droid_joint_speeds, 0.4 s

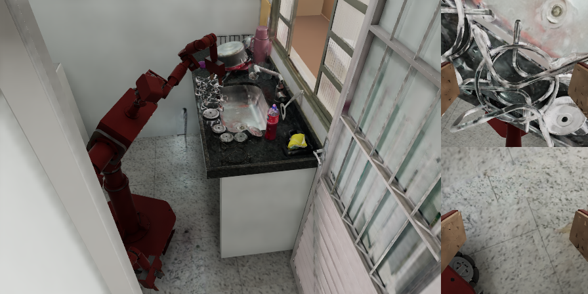R joints 117 -76 -86 -76 18 53 -10, 417 -406 -459, 31 1 -95, 2 -100 0, 74. L joints -94 9 23 -107 -104 121 -82, 451 647 156, 5 8 -100, 82 -57 0, 74. Base. Head 45 46. Camera 918 -1046 1161, -19 72 -67, 97 25 0

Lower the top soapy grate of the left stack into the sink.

[0.00, 0.00, 0.00, 0.00, 0.00, 0.00, 0.00, 0.00, -0.17, -0.43, -0.16, 0.18, 0.51, 0.43, 0.60, 0.00, 0.000, 0.000, 0.000, 0.00, 0.00]
